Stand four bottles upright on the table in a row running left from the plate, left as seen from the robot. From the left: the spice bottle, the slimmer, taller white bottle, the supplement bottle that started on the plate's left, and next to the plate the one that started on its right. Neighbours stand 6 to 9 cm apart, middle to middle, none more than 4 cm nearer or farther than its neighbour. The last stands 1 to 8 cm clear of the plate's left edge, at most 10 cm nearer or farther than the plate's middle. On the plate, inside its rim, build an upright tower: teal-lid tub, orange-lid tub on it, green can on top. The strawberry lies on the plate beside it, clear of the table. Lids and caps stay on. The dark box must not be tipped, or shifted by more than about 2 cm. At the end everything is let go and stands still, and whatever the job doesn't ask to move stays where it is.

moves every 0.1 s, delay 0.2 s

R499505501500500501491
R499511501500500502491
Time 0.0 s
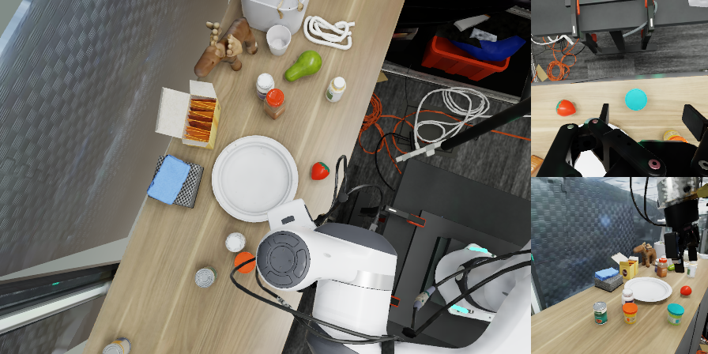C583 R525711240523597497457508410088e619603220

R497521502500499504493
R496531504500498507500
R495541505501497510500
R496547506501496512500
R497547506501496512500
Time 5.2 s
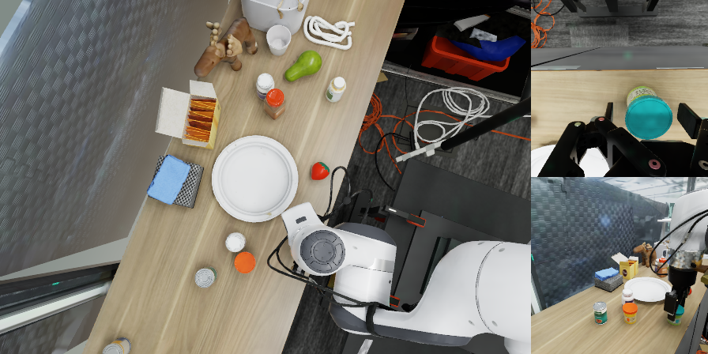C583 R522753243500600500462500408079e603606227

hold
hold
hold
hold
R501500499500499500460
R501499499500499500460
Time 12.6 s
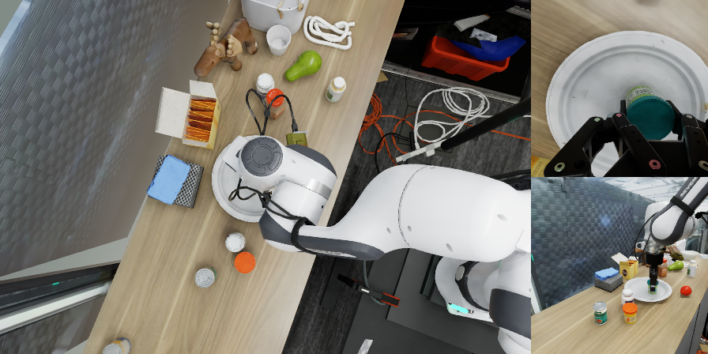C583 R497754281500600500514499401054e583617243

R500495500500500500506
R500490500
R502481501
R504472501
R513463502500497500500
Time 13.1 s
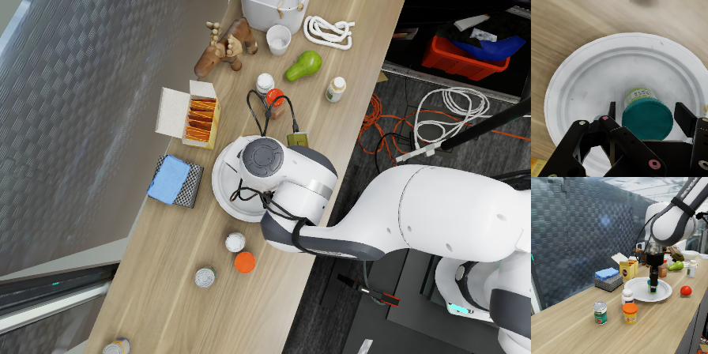C583 R498754281500600500514500401073e584617243

R524457503500494499500
R537459504499491498500
R546463505499489498500
R553471504498487498500
R556477503498486498500
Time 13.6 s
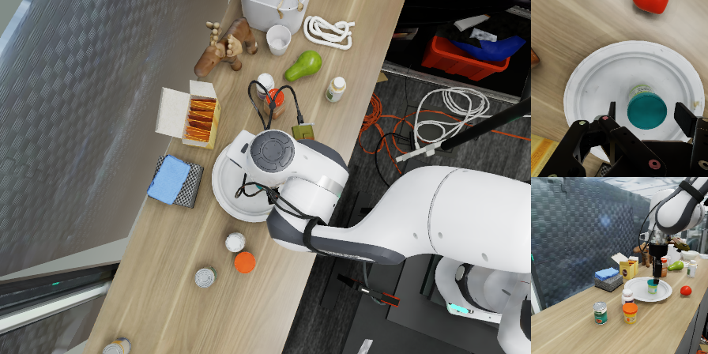C583 R501744284498600502520502402073e591612240

R557485501498486498500
R555490500497487498500
R541492497497490499500
R535497497497492500500
R529500497498493500500
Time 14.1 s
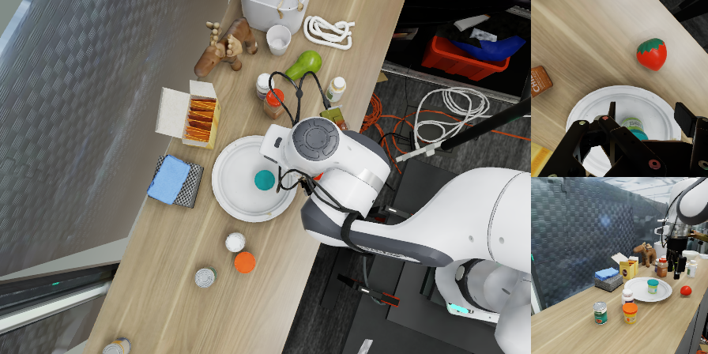C583 R519739288500600502536502407073e603607235

R526502499498493500500
R519502500499495501500
R514503500499496502500
R510503500499497502500
R508504500499498502500
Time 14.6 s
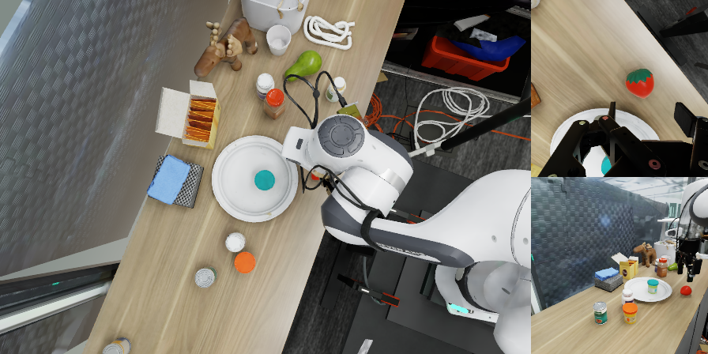C583 R530741288502600501543500410073e608605233

R507503500
R506503501499498502500
R504503501
R502504501
R500503500
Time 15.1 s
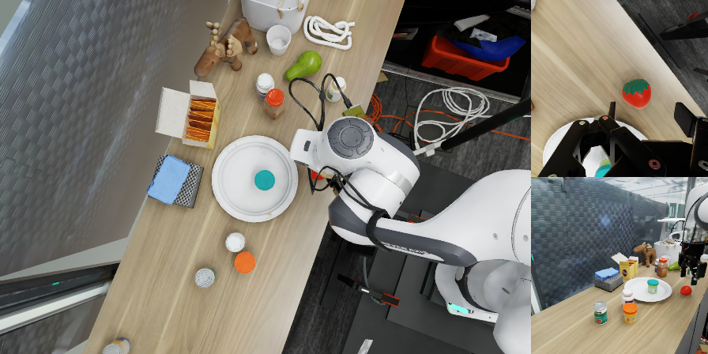C583 R533744288501600501546500411073e608605233

R499502500
R498501501
R497500501
R497499501
R497499501
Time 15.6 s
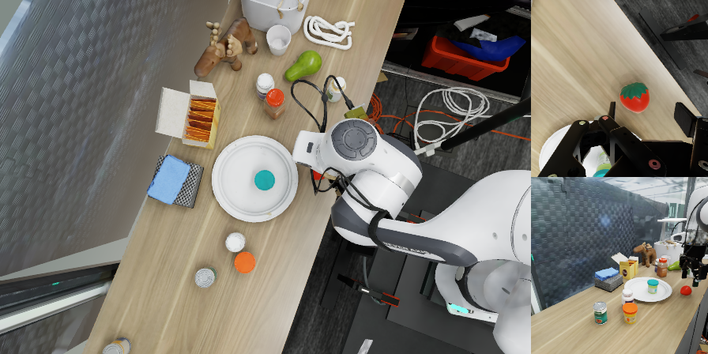C583 R534745287501600501547501412073e608605234

R497499502
R498499502
R498499501
R497499501
R497499500
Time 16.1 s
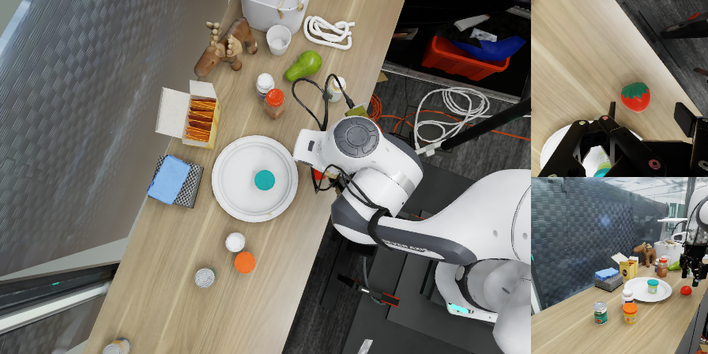C583 R534745288500600500547500411073e608605234

R497499500
R498500500
hold
hold
hold
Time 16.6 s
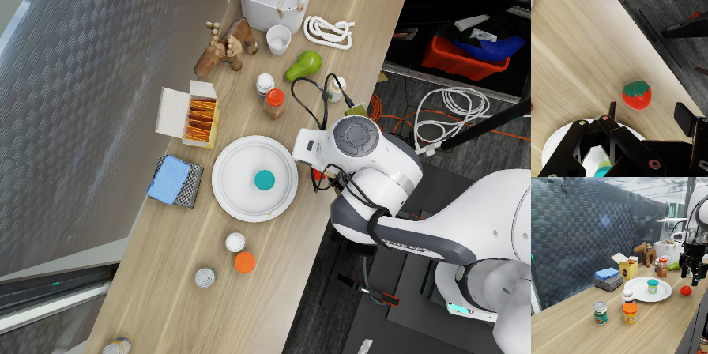C583 R533744288499600500547501412073e608605234

hold
R500504500500495499500
R500506500500489499500
R499514501500482499500
R499519502500480499500
R499517503500484500500
R498518503500490500500
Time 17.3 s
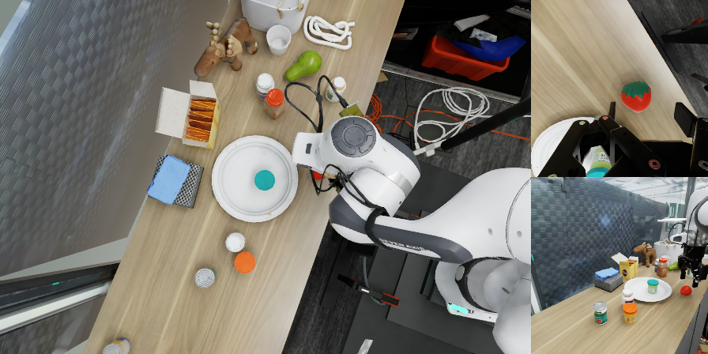C583 R533746288500600500556500417073e607606235

R498516503501495501500
R498514502
R498512502
R499511501
R499510501
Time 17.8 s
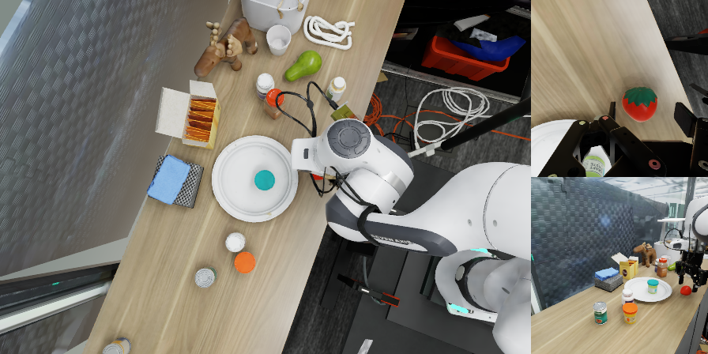C583 R533752288501600499565499424073e602608238

R500510501
R500509501
R500506501
R500503501
hold
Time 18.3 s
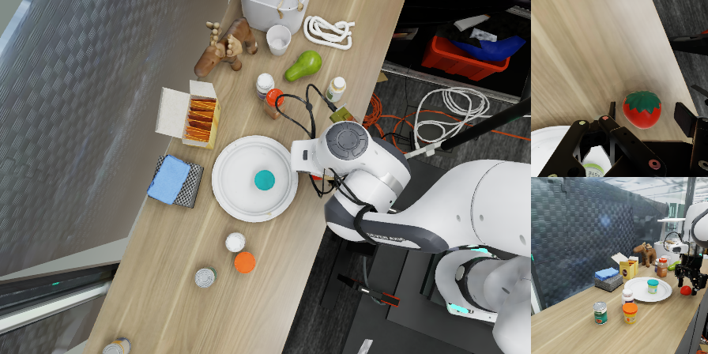C583 R533756288501600499565499424073e600609240

hold
hold
hold
hold
hold
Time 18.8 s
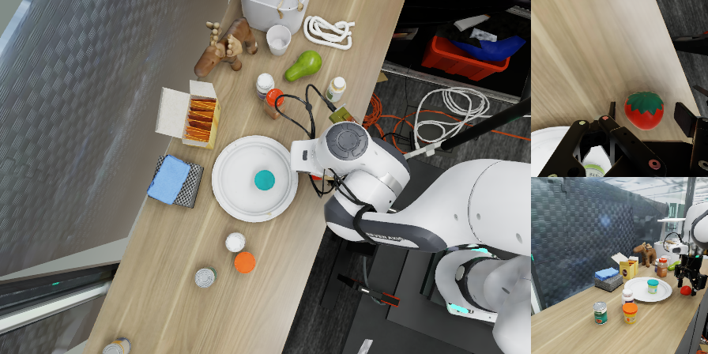C583 R533757288500600500565500424073e600609240

hold
R502500499500500500460
R502500499500500500460
R501500499500500500460
R501500499500500500460
R501500500500500500460
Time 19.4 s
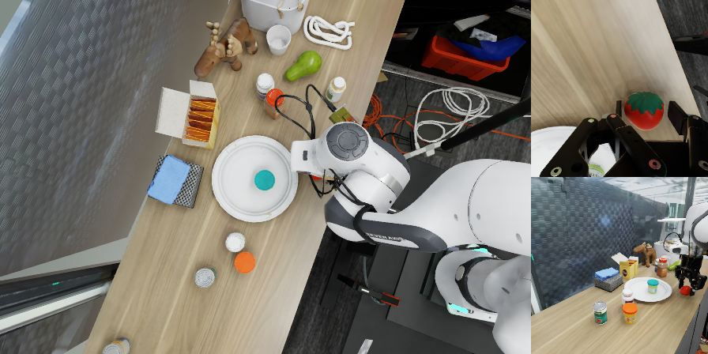C583 R533757288500600500565500424055e600609240

R501500500500500500460
R501496500500500500460
R500493500500500500460
R498484501500501500460
R495476503500502499490
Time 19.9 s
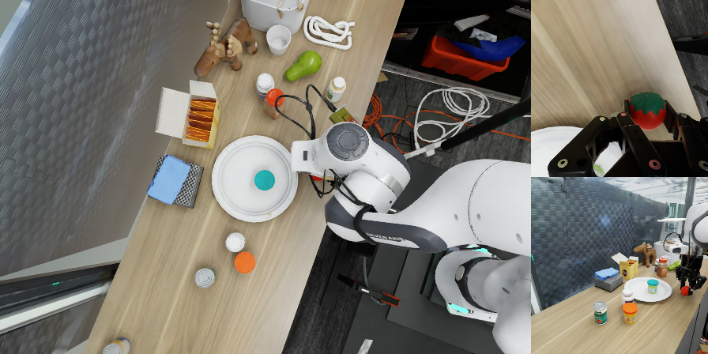C583 R533757288500600500565500424042e600609240

R486467507500508499490
R478461510499513499490
R468463514499519498490
R462467515498522498490
R457474514498525497490
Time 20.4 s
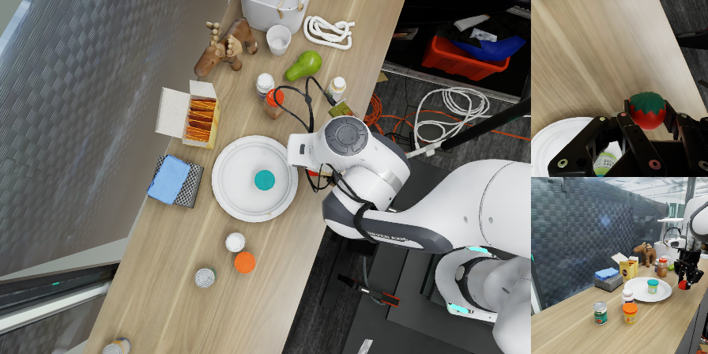C583 R529750291498600501560502420042e601608239

R454481514498526497490
R450489513498528497490
R449494512498529497490
R447498510497529496490
R447500508497530496490
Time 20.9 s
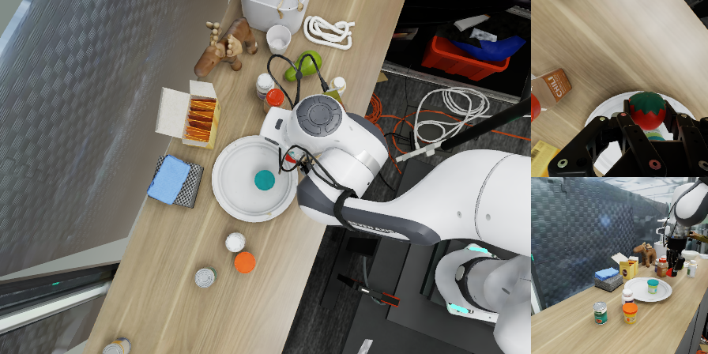C583 R515740297497600502534503406042e598609240

R446501505498530496490
R445502503498530496490
R447506496498529496490
R448508492498528496490
R457514484498526496490
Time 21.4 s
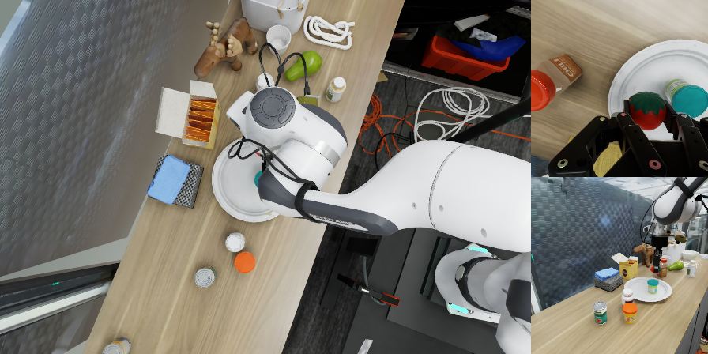C583 R497740299497600501499501400042e587615244

R466517480498522496490
R476517480499518496490
R485516483499515497490
R490514488499512497490
R493511492500509498490
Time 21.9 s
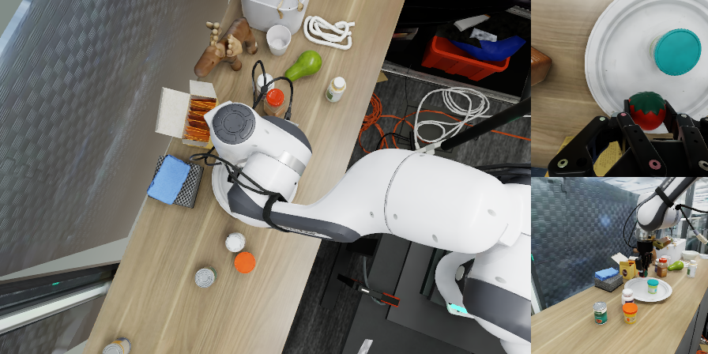C583 R484745293498600500473500404042e578621245

R494510494500508498490
R493509495500507499490
R493507495500506499490
R493507496501504499490
R494508497501504499490
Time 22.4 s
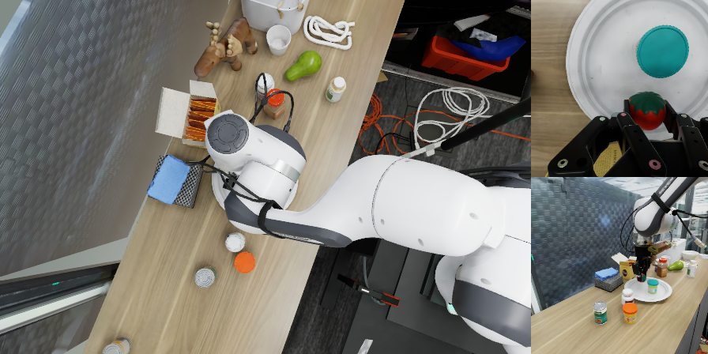C583 R483749290500600499466499406042e575623245

R494509498501503499490
R495507499501503499490
R495505499
R495502499
R495501499
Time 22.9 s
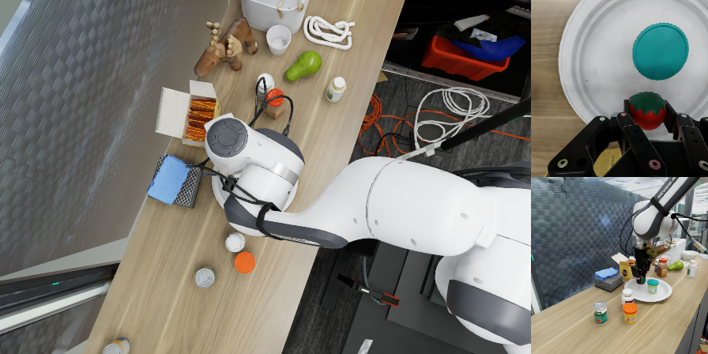C583 R483752289500600499464499407042e574624245

R495500499
R495500499
R495500499
R497501500
hold
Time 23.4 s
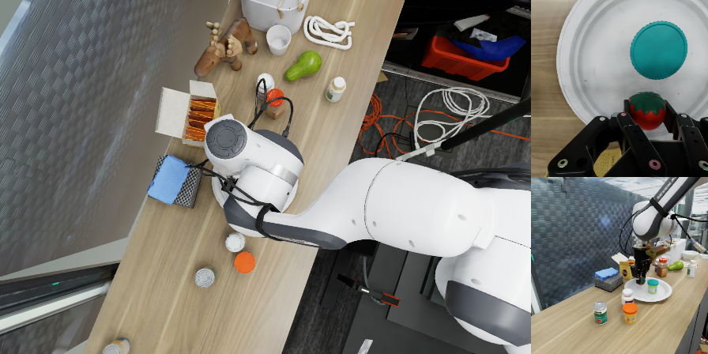C583 R482752289500600500463500407042e574625245

hold
R502500501
R502499500
R502498500
R502498499
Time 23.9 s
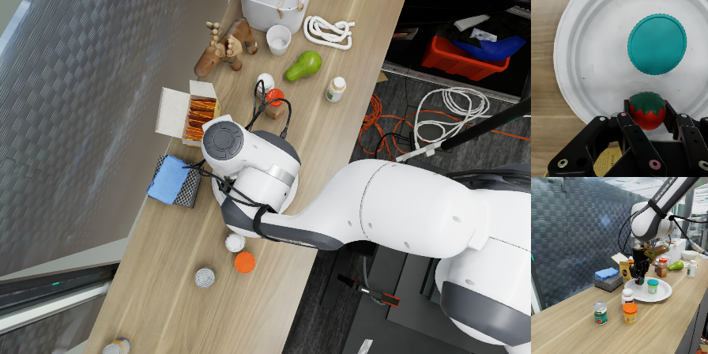C583 R481753289500600500462500408042e573625244

R502499499
R502499499
R502499500
hold
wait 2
R501502501
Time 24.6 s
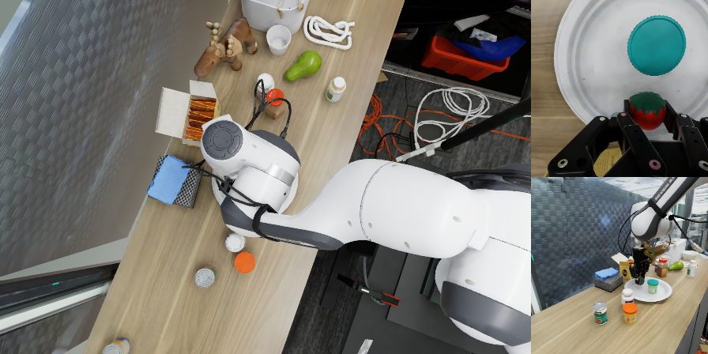C583 R481753289501600500462500408042e572625244

R502505501
R502506501
R502509501
R502511502
R502510502
R501508502
R500505502
R499504503
R499503503
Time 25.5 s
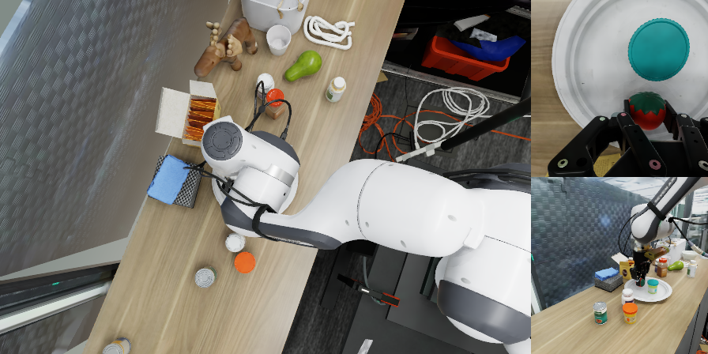C583 R482755288502600500462500408042e572626245

R499503502
R498503502
R498502501
hold
hold
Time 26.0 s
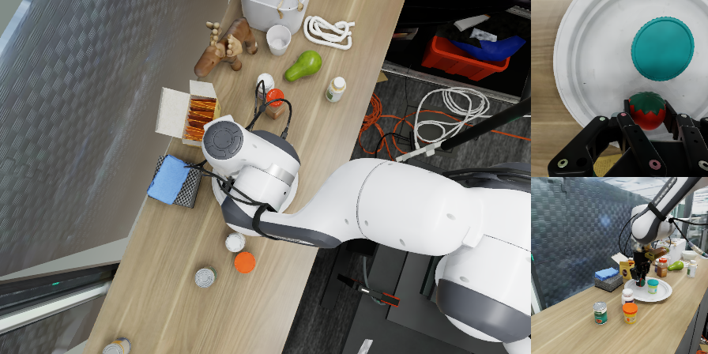C583 R482755289501600500462501408042e572626245

hold
hold
R501500498
R501500499
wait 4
R501499500500500500528
R501499499500500500528
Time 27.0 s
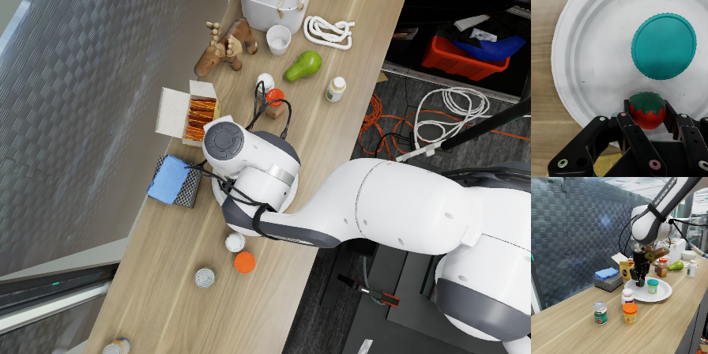C583 R481756289500600500462500407042e571627245

R501499499500500500528
R501499499500500500521
R501493500500500500512
R501488500
R502477500
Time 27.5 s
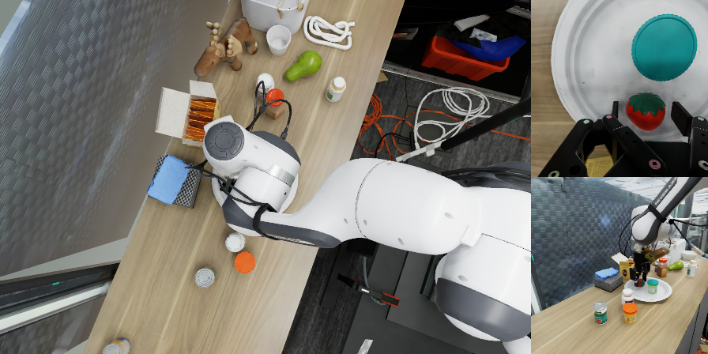C583 R482756289501600500462500407068e572626245

R504468501
R511459503499501499500
R519454504499502498500
R529457510499503498500
R537462514499504497500
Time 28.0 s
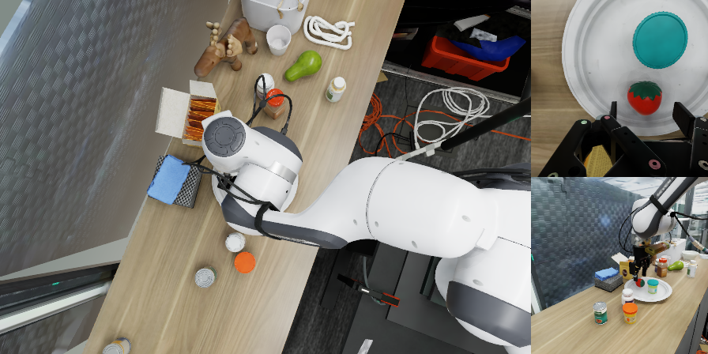C583 R481748291498600501462500408070e575623244

R544472519498504497500
R547479522498504497500
R547484523498504497500
R545485523498505498500
R543485523498505498500
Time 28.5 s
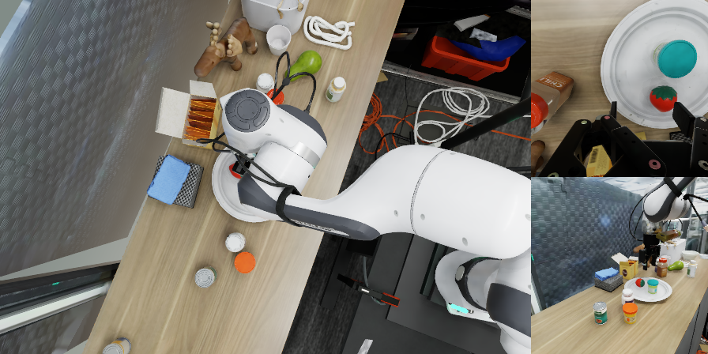C583 R492737299498600502458501409070e584617243

R541484524498505498500
R540483524498505498500
R539482524498505498500
R539482524497505499500
R538482524497505499500
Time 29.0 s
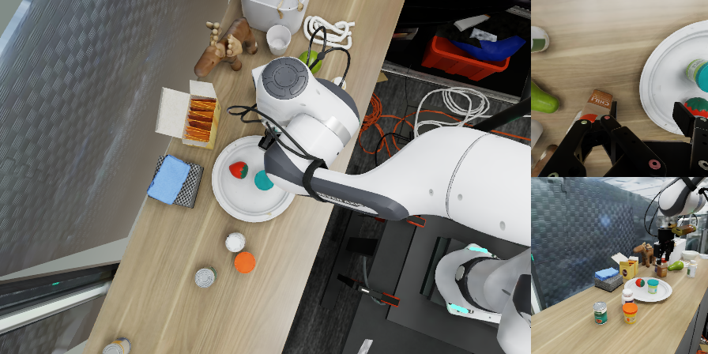C583 R506732311499600502452501412070e592613244

R538483525497505499500
R538484524497505499500
R537486524497505499500
R537488523497505499500
R537492523497505499500
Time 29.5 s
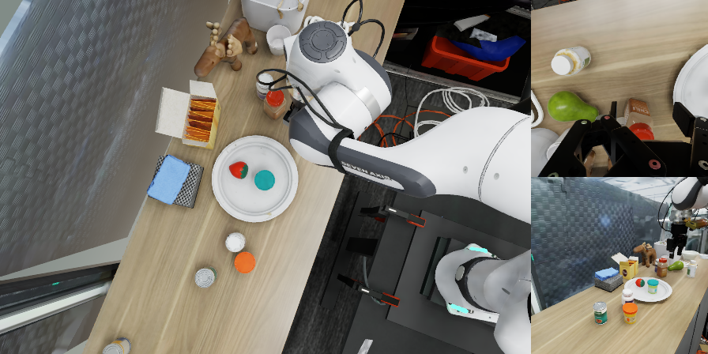C583 R521728323499600503447502415070e597611245

R537495524496505499500
R526497514496503500500
R522500513496503500500
R518502511496503500500
R517503511497503501500
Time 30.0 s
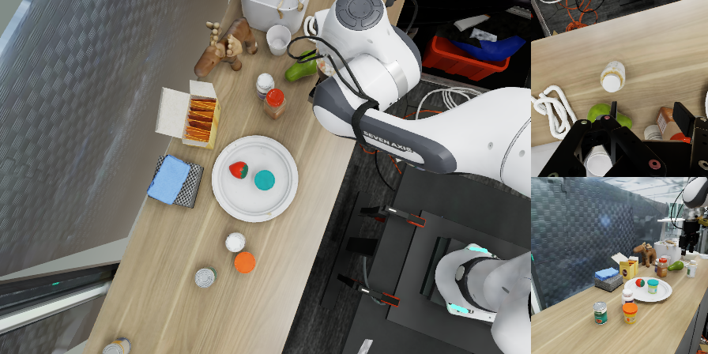C583 R534726334500600503443503418070e601610246

R511503507497502501500
R508505507497502501500
R505507506497502501500
R504508507497502501500
R503509507498502501500
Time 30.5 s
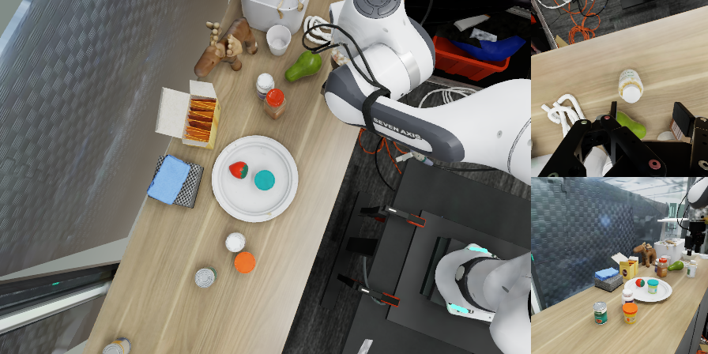C583 R541727338501600502441502419070e602610247

R502508508
R499509507
R498510507
R497511506
R496510505
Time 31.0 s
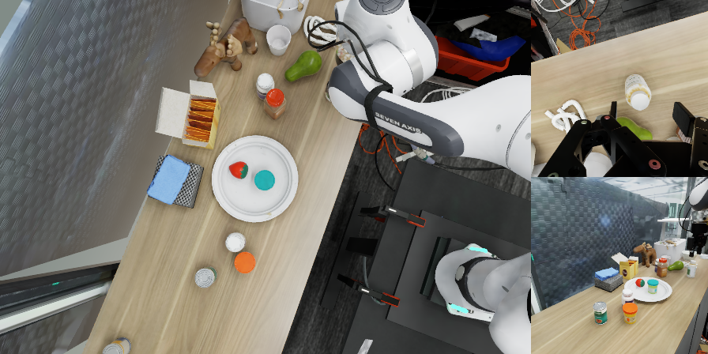C583 R544729339502600501441502420070e602611249

R496507505
R495504504
R495502504
R495502504
R495502504
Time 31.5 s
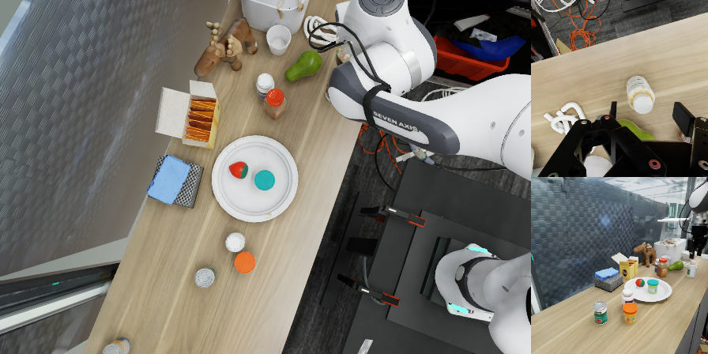C583 R544732340502600501441502420070e601611250

R495502504
R496501504
R496500503
R496499502
R497499501
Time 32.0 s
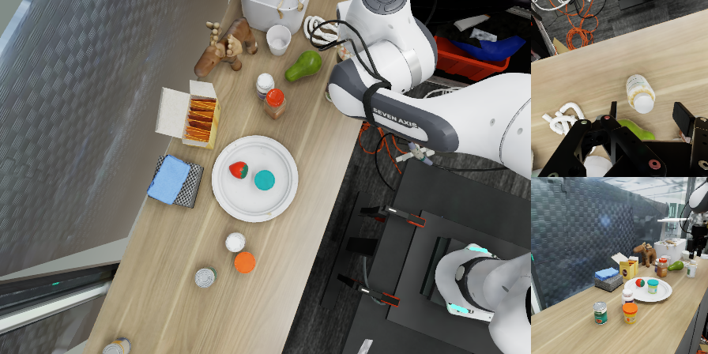C583 R544732340500600500440500420070e600612250

R498499500
hold
hold
hold
hold
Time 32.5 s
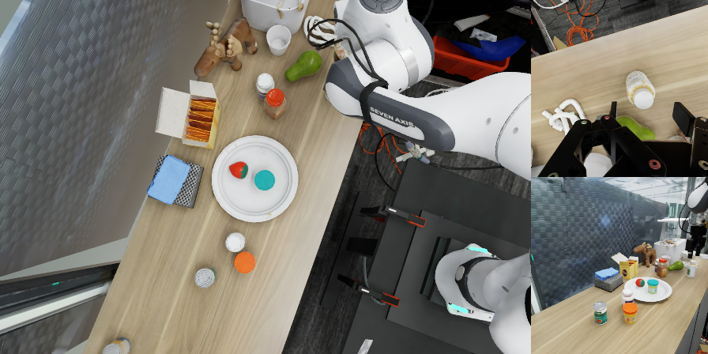C583 R543732341500600501440500420070e599612250

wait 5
R501506498
R501511498
R500521498
R500527498
R499529499
R498524501
R498520501
R497517501
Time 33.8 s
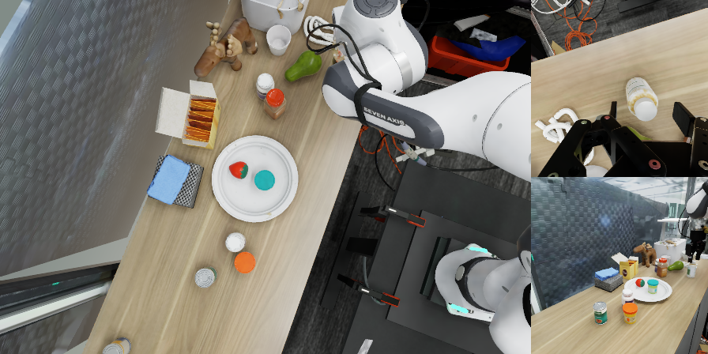C583 R544739340502600498439500421070e597614253

R497514500502499502500
R497514500502499502500
R498513500502499502500
R498513500502499502500
R498513500502499503500
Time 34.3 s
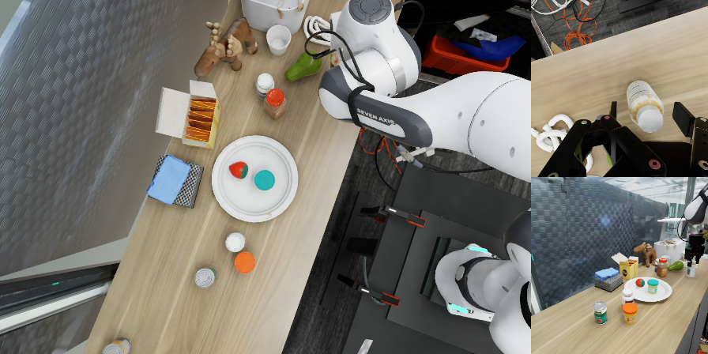C583 R543744340502600498439500421070e595616255

R498511500502499503500
R498508500502499502500
R499505500502499502500
R499503500502499502500
R498502500502499502500
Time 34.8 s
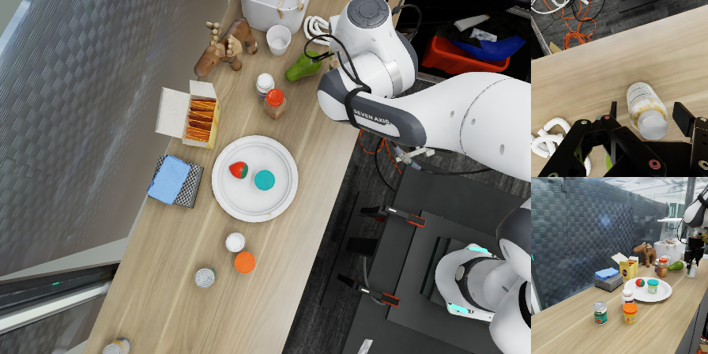C583 R543747340502600498439500421070e593617256

R499502500502499502500
R499502499
R501502499
hold
hold
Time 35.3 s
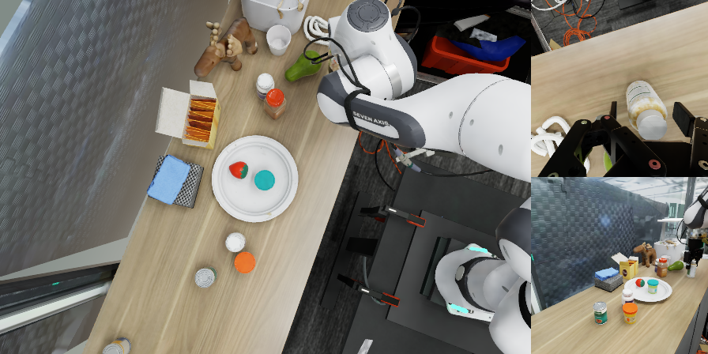C583 R543748340501600499439500420070e593617256

R501498499
R500497499
R500497499
R500497499
R500498499
R500499499
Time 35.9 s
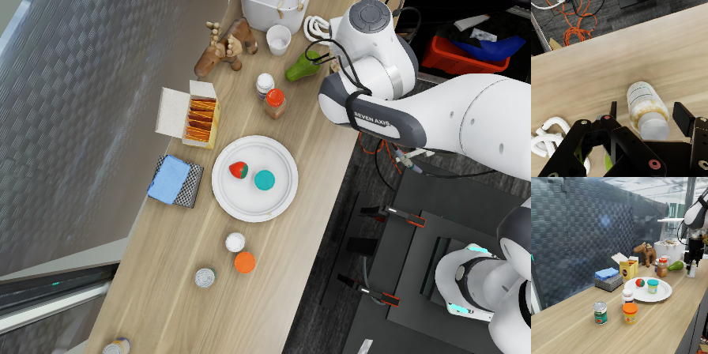C583 R543748340500600500440500420070e594617256

hold
hold
hold
R500500499500500500460
R500499499500500500460
R500499499500500500460
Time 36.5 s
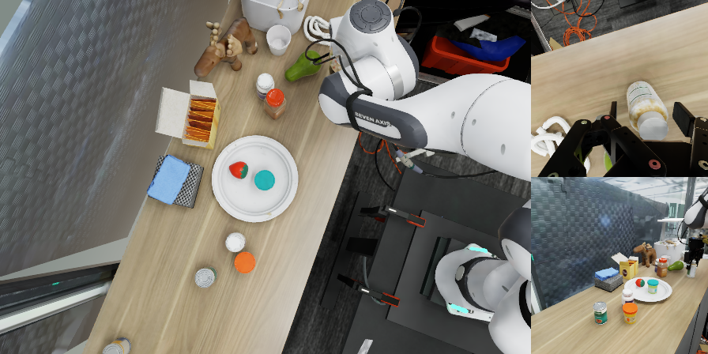C583 R543748340500600500440500420068e594617256

R500500500500500500460
R500500500500500500460
R500500500500500500460
R499495499500500500460
R498490498500500500460
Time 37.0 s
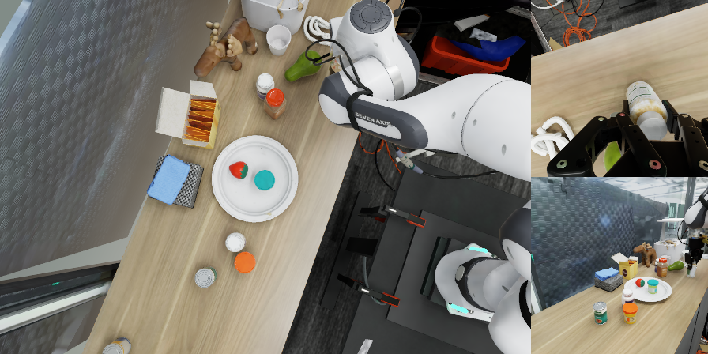C583 R543748340500600500440500420044e594617255

R493482492
R488475485
R481473475
R477472468
R478476467
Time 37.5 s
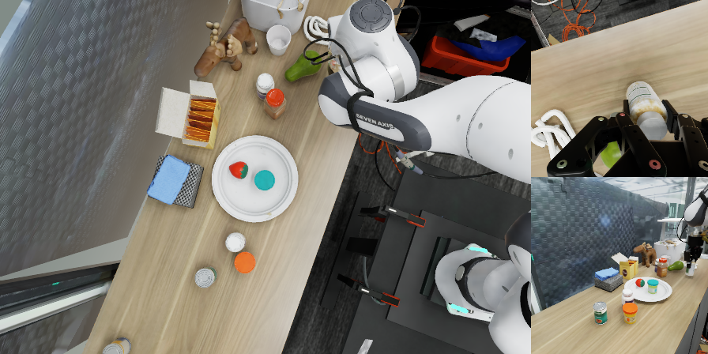C583 R540744339499600500440499420044e595615254

R478479466500501497490
R479482466500501497490
R478484466500501496490
R477485465500502496490
R476486465500502496490
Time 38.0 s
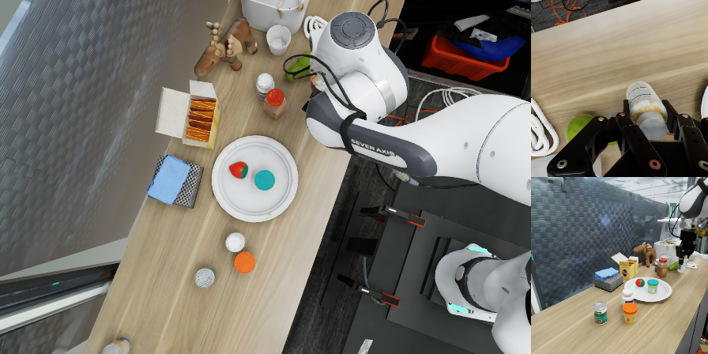C583 R529736327497600499441498419044e597612247

R476487465501502497490
R476488465501502497490
R477489465501502496490
R477490465501502496490
R476491466501501496490
